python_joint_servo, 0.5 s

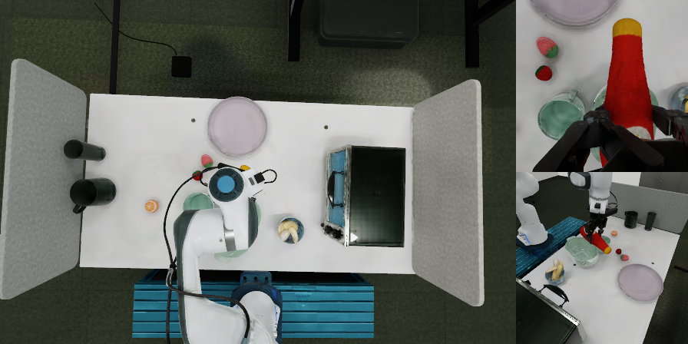R joints 2 0 8 -136 3 129 24, 444 80 208, -12 -2 -99, -26 -96 6, 53. Camera 506 33 1065, 4 -3 -100, 2 -100 3
arm.servo_j([0.028, -0.001, 0.140, -2.382, 0.046, 2.243, 0.418])
arm.gripper.move(0.053)

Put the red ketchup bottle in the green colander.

arm.servo_j([0.086, -0.258, 0.194, -2.784, 0.142, 2.420, 0.523])
arm.gripper.move(0.013)
